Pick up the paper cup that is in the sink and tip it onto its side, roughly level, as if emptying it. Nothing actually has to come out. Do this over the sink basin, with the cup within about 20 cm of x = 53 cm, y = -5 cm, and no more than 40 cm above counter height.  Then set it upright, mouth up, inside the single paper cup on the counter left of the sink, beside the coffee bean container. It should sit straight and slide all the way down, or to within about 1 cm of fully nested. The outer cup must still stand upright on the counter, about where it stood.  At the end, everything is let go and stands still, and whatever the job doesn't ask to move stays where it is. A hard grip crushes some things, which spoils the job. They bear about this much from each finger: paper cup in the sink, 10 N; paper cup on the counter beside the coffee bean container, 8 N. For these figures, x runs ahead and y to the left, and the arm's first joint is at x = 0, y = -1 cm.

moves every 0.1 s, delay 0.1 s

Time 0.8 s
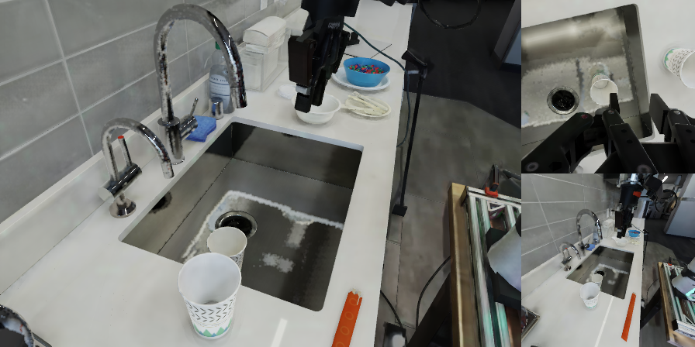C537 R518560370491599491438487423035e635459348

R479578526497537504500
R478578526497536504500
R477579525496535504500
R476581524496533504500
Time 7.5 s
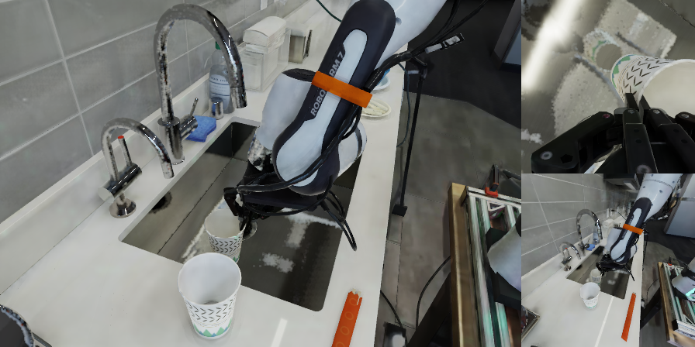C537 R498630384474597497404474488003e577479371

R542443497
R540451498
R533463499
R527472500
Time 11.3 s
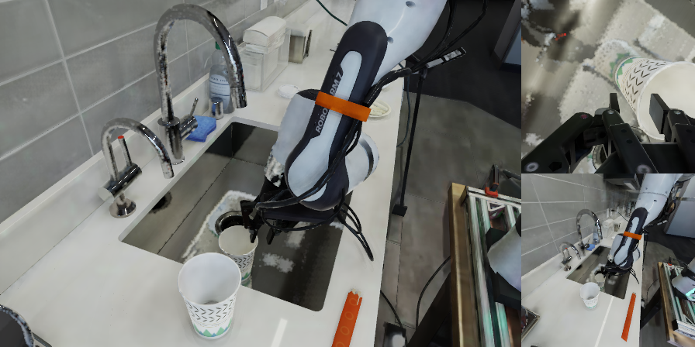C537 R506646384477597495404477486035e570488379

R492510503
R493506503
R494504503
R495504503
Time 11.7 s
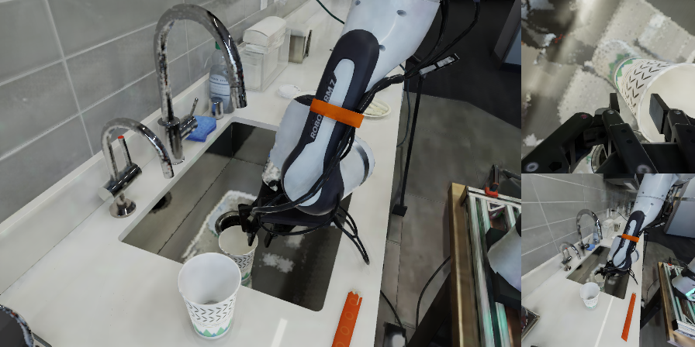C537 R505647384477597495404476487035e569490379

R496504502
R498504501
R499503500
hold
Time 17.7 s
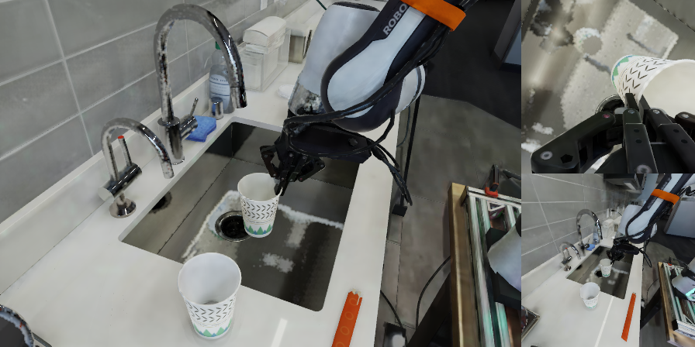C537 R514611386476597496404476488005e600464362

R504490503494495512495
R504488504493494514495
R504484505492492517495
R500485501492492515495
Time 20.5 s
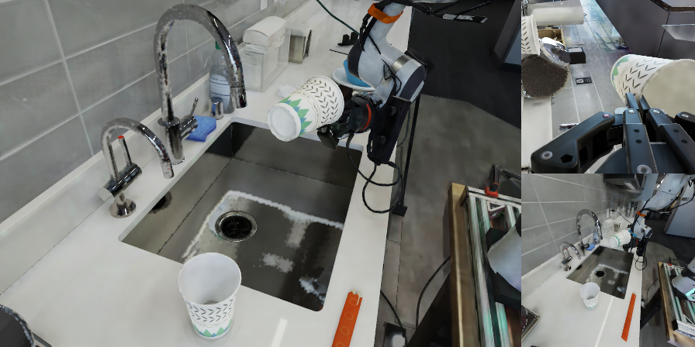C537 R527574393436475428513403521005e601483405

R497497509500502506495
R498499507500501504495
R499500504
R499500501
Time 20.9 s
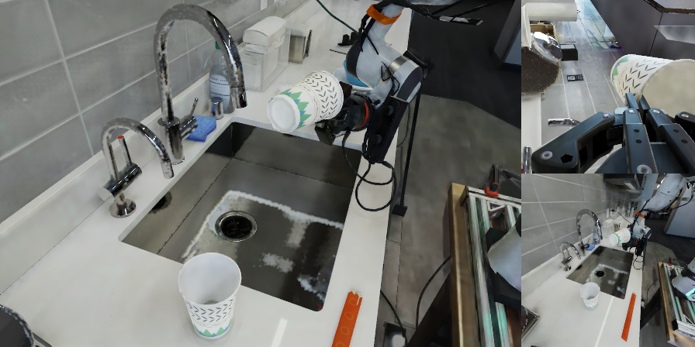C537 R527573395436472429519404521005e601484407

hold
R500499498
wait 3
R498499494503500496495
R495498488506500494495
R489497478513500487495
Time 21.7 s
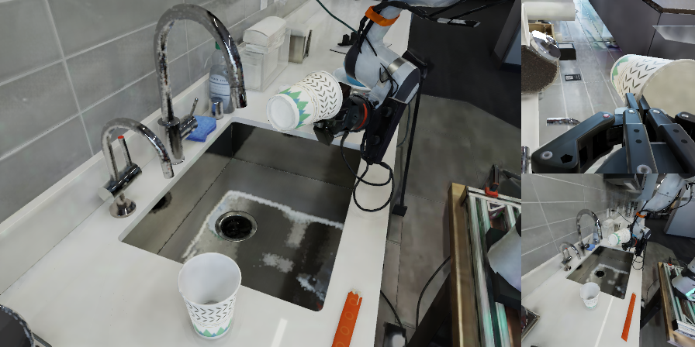C537 R526573395436472428519404520005e601483405

R484495467518500482495
R480491458523501477495
R478487454525502475495
R479486453527503474495
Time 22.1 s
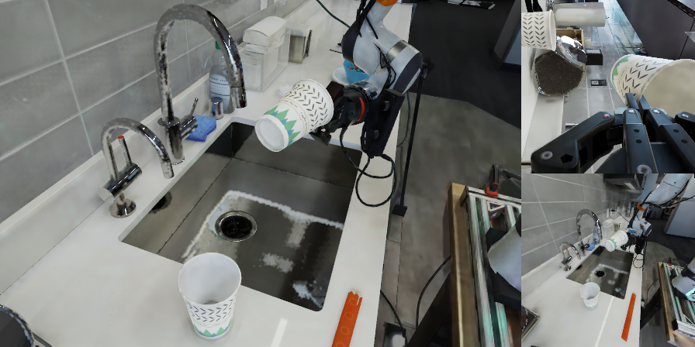C537 R520574386436496423503400502005e603474392

R482486453527504474495
R484488454527505474495
R486490456527506475495
R487491457527507475495
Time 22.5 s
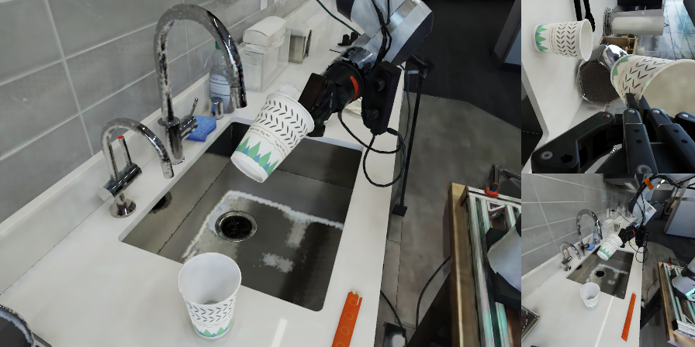C537 R513571373441533426480406474005e612462367

R487492459526507476495
R487494459526507477495
R487497461526506477495
R485499461527505477495
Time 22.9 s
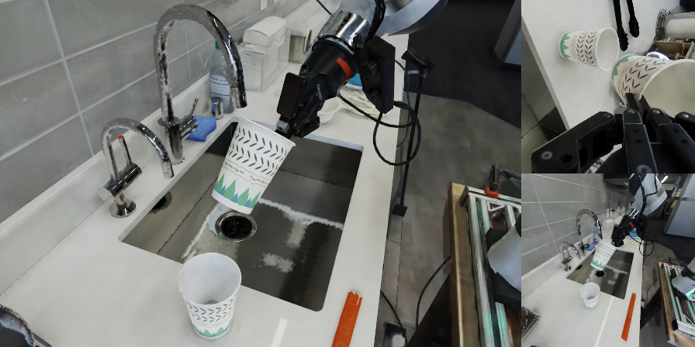C537 R507569358452564440459423451005e621459348

R481500462526505477495
R474500461525506479495
R468501461523506481495
R468502464519506484495
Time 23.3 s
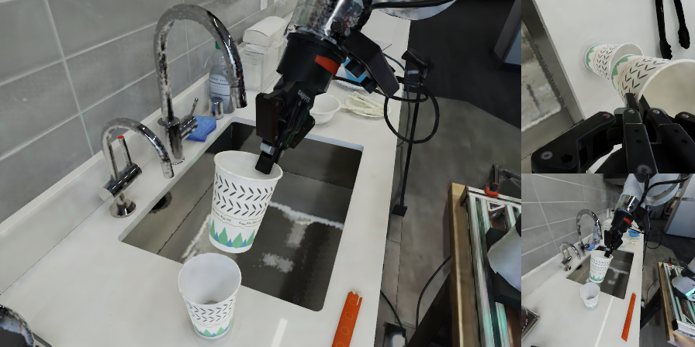C537 R503569345471588462443452433005e623460340

R468504469516505487495
R471505480510505491495
R474505487506505493495
R480503494502505496495
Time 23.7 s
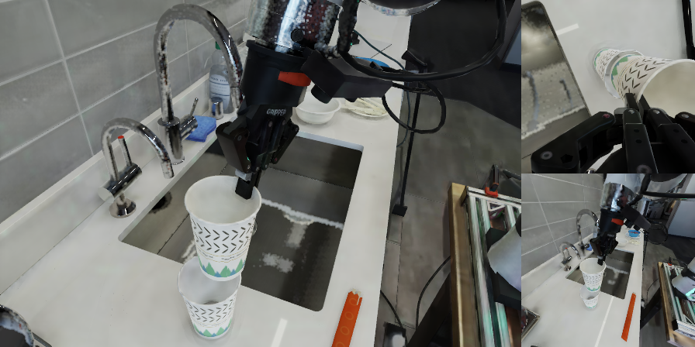C537 R497570336482596479438472427005e618460341

R485502498499504498495
R490501499498504500495
R493500500498503500495
R495500499499503500495
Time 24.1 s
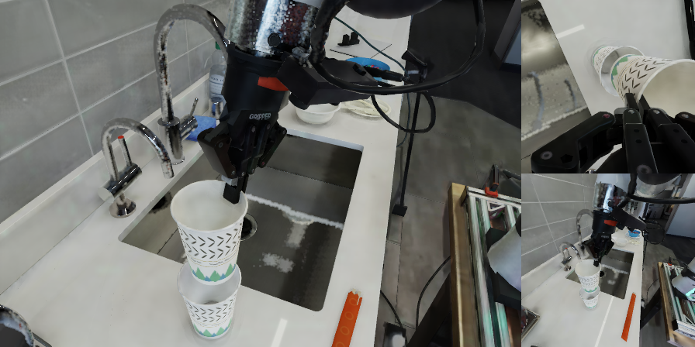C537 R495571335483596479437473427005e615460344

R495499499499503500495
R496500499
R497500499
R498501500
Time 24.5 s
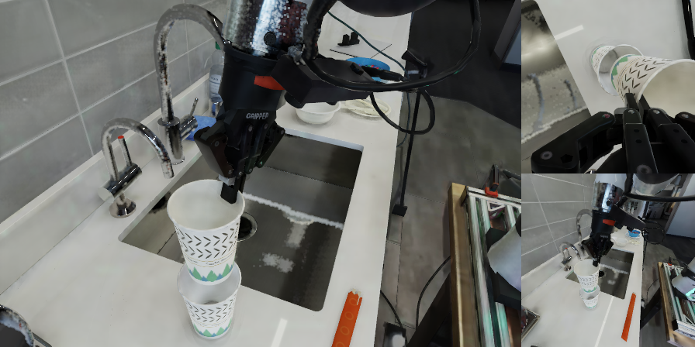C537 R494570335483596479435473429005e614460344

hold
hold
hold
hold
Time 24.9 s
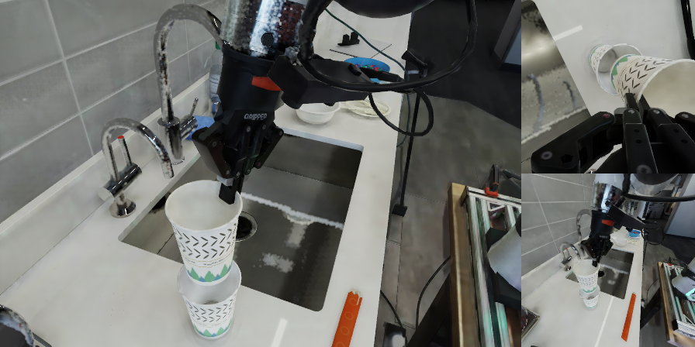C537 R493571335483596478435473429005e613460345

hold
R499510500
R499521500
R499537500500500501495
R501549500
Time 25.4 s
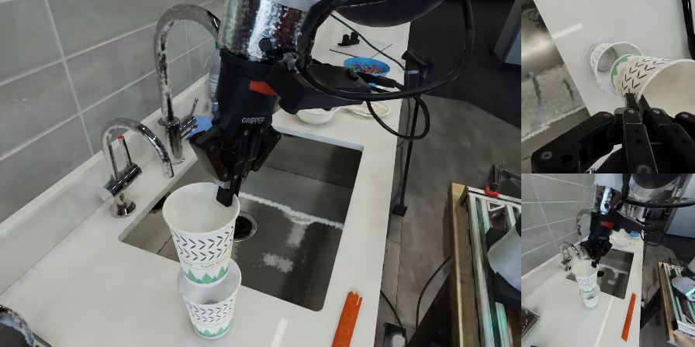C537 R492574335482596479435472429005e611461347

R503555500
R504556500
R503550499
R503544498
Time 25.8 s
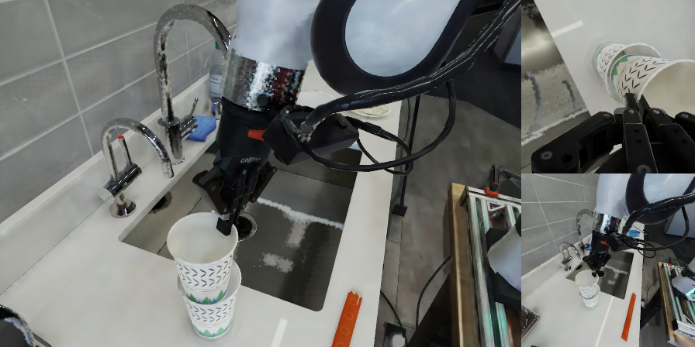C537 R492589335481596479435472429005e603463355

R503535498
R504528500
R504522500
R505519501
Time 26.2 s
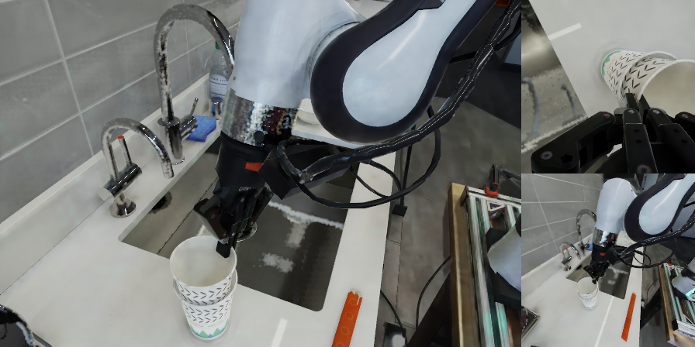C537 R492597335481596478435471430005e596465362

R505513501
R506509502
R506506502
R506505503
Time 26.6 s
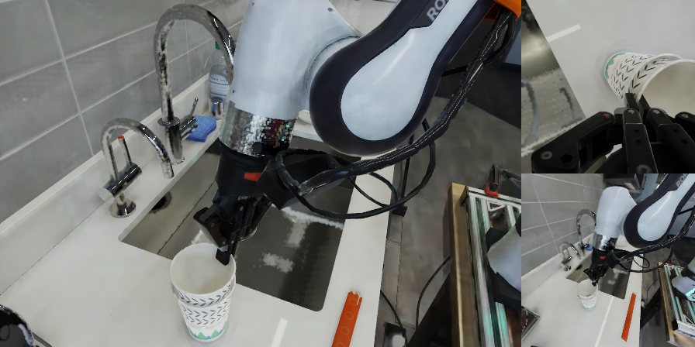C537 R491599334482596477435471430005e594466363

R506504503
R506504503
R505504502
R505502502
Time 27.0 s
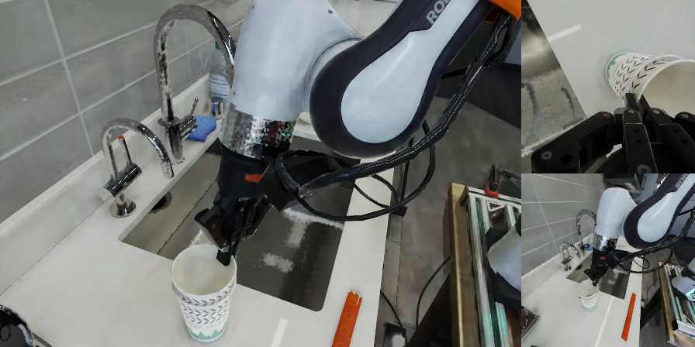C537 R492600334482596478435471430005e594467363

R505502502
R505502503
R505502503
R504502503
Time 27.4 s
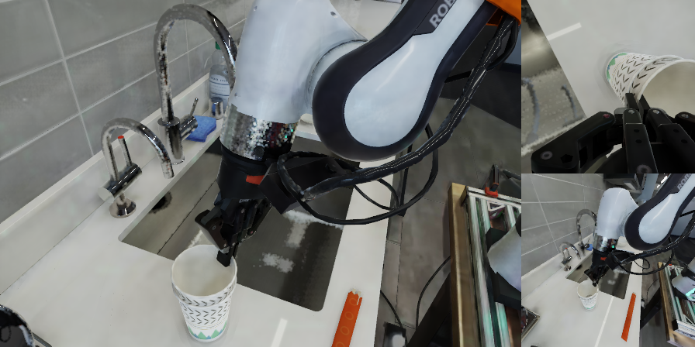C537 R492600334481596478435471429005e594466362

R504502502
R503502502
R503502501
R503502501
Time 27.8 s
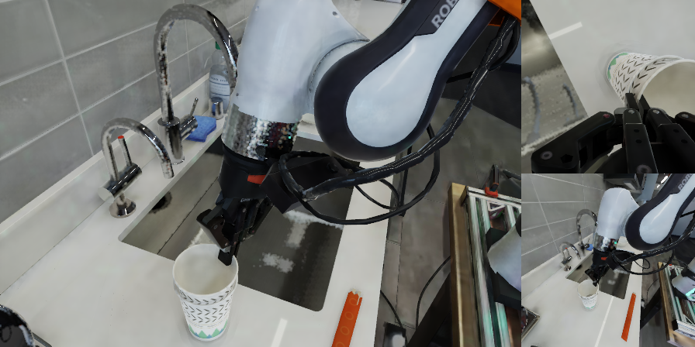C537 R493600335481596479435472429005e594466362

R502502500
R502501500
R502501500
R502501500
R502501500
R501501500
R501501499
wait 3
R501501499500500499540
R501501499500500499540
R500500499500500499540
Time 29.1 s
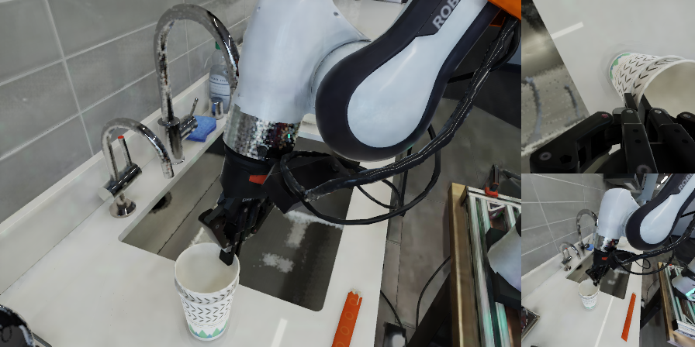C537 R494601336483596479435473429017e594466362

R494495497500500501540
R491482496499500501540
R491471496499500502540
R495453496499500501540
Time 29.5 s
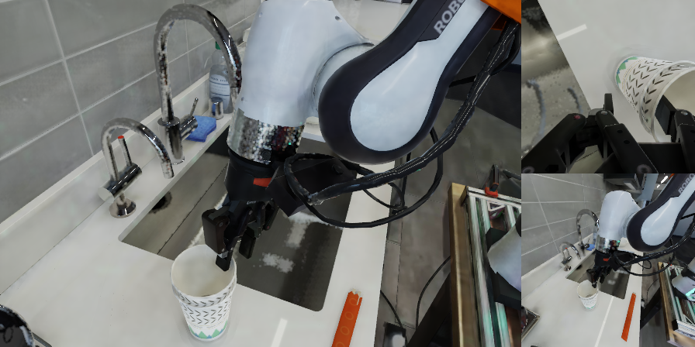C537 R494600336483596479434473430053e596465360

R500438495500499501534
R506435496500498501525
R511437495501498502516
R513450496501498502507
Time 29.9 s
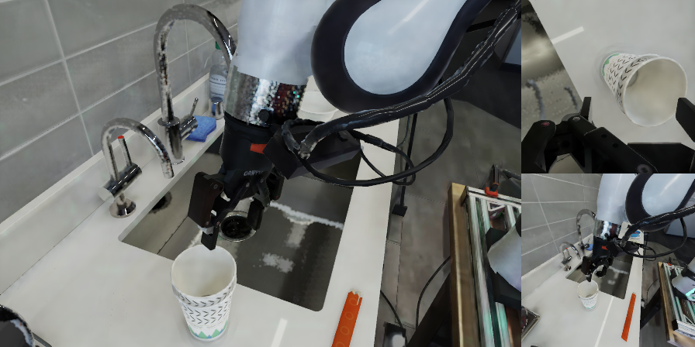C537 R494585334483596478434473430088e605462352

R512463497
R508478498
R505490498
R503497499
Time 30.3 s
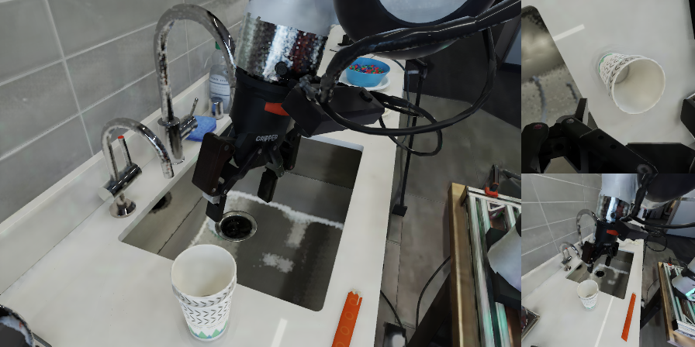C537 R497575334482596480434474430087e614460344

R502500498
R501500498
R501499498
hold
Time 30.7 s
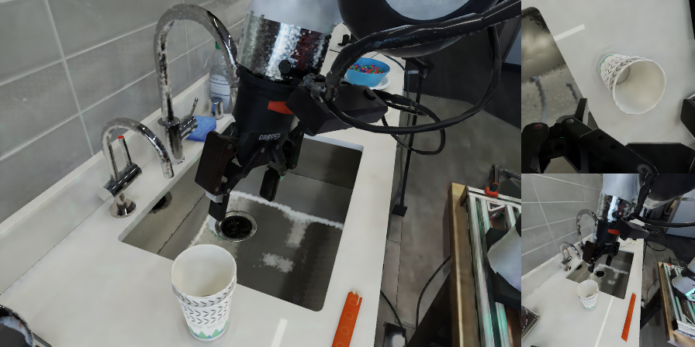C537 R497576333482596479434473430087e615460343

hold
hold
hold
hold
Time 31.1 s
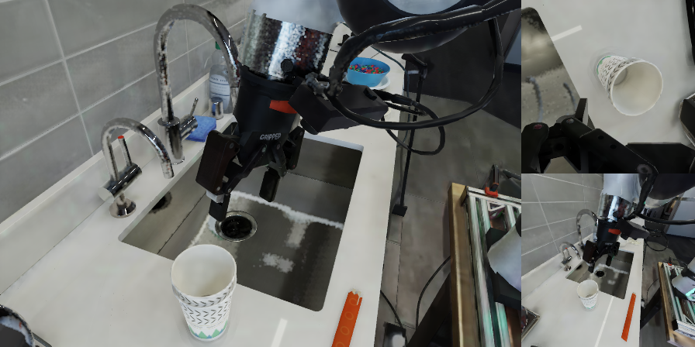C537 R497575333482596479435472429087e616460343

hold
hold
hold
hold
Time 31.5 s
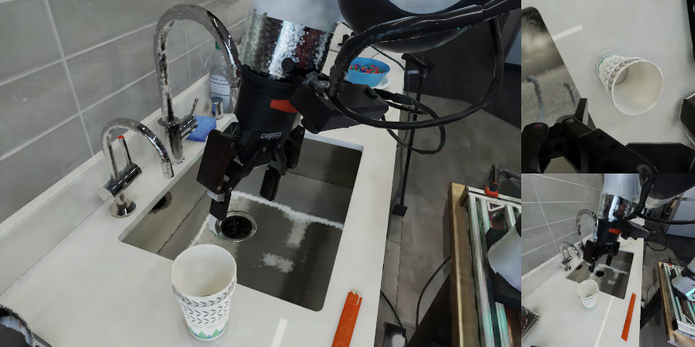C537 R498575333482596479435472429087e616460342

hold
hold
hold
hold
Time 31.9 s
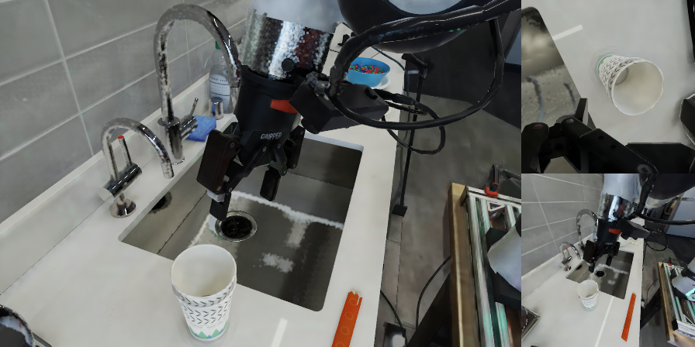C537 R498575333482596479435472429087e616460342

hold
hold
hold
hold
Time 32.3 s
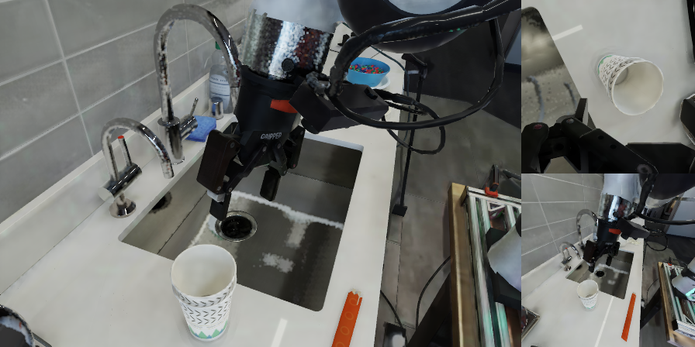C537 R498575333482596479435472429087e616460342

hold
hold
hold
hold
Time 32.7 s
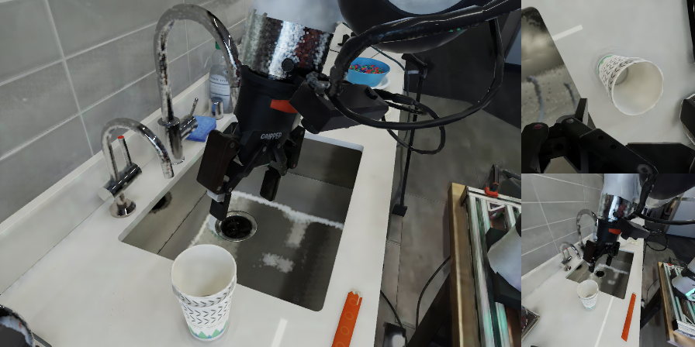C537 R498575333482596479435472429087e616460342

done
